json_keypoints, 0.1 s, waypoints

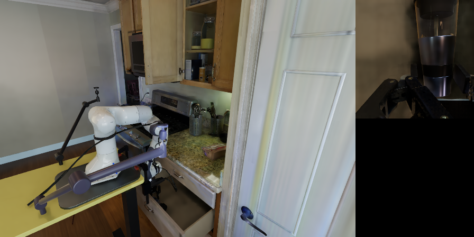R 316 26 -382, 1 -36 -93, -100 -4 0, 54. Camera -232 -983 725, 57 74 -34, 79 -61 0
{"arm": {"points": [314.9, 69.5, -269.9, 353.1, 27.4, -381.9, 279.3, 24.6, -381.7]}}

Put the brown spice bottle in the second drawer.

{"arm": {"points": [314.1, 68.7, -179.9, 356.3, 26.5, -291.7, 274.7, 23.8, -291.6]}}
